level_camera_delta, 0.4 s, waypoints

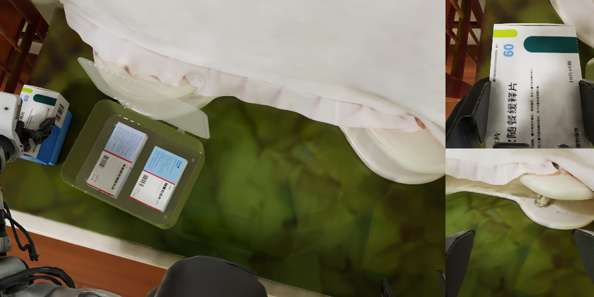R 290 803 -18, -15 27 95, 99 8 13, 82. L -343 895 272, 21 68 70, 97 -4 -26, 63. Camera 974, 0 97 23, 100 0 0

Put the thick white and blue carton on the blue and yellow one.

R500500500 L493508502502499503519
